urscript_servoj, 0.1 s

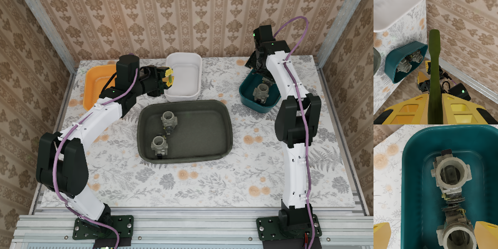R joints 3 135 131 -59 14 40, 560 -275 136, 45 -18 -87, -56 -82 -12, 75. L joints -22 96 74 -2 25 -107, 453 75 248, 64 -67 -38, 57 8 82, 12. Camera -154 -19 956, 50 4 -86, 1 -100 -5
servoj([0.0551, 2.3584, 2.2816, -1.0356, 0.2361, 0.6945]) # right
rq_move(51) # right
servoj([-0.3836, 1.6798, 1.2906, -0.0341, 0.4347, -1.8601]) # left
rq_move(223) # left

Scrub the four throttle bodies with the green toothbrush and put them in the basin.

servoj([0.0252, 2.4728, 2.3459, -1.0281, 0.3101, 0.6166]) # right
rq_move(49) # right
rq_move(255) # left
